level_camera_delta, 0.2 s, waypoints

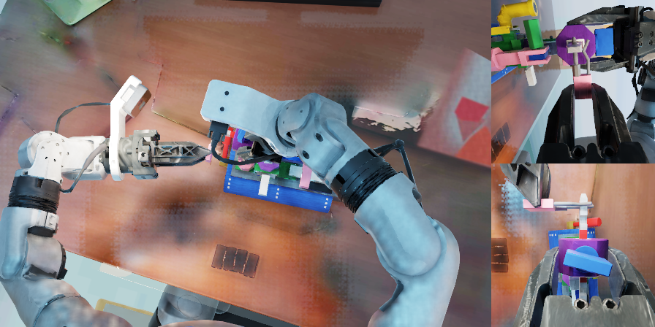R 1 809 224, -47 87 14, 27 -1 96, 40. L -59 807 201, 100 0 2, 0 -100 -5, 15. Camera 961, 0 97 23, 100 0 0

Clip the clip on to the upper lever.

R500500500500500500494 L501499505501499500485
